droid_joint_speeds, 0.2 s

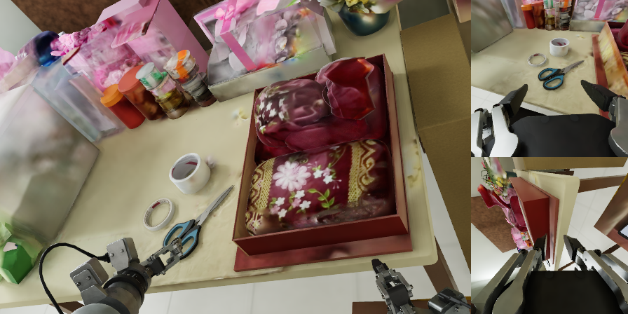R joints -88 66 13 129 111 10 27, 419 -74 36, 82 39 -41, -45 1 -89, 36. L joints 53 -22 2 -129 -89 10 -67, 493 346 98, 78 26 -57, 31 -95 0, 97. Camera 91 -242 705, 63 46 -63, 12 -86 -50

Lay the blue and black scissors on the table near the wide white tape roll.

[-0.25, -0.15, 0.21, 0.32, 0.13, 0.00, 0.06, 0.30, 0.00, 0.00, 0.00, 0.00, 0.00, 0.00, 0.00, 0.04]
